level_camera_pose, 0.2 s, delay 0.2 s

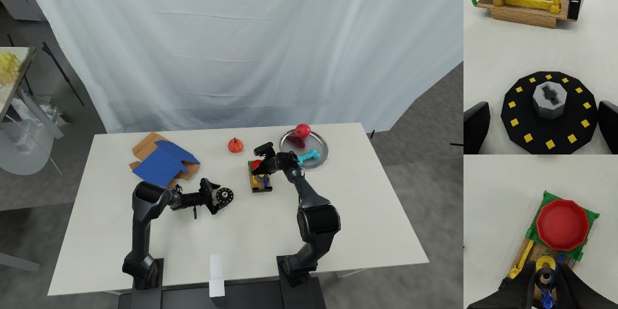R 164 905 541, -20 90 39, 89 0 46, 17. L -20 1042 470, 81 47 34, 39 -1 -92, 90. Camera 1054, 2 83 56, 100 -3 0
R541726385480590539589500546017 L495761367581547534539499408090

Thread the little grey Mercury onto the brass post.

R541725387480589541589500546011 L495761367581547535540499408090
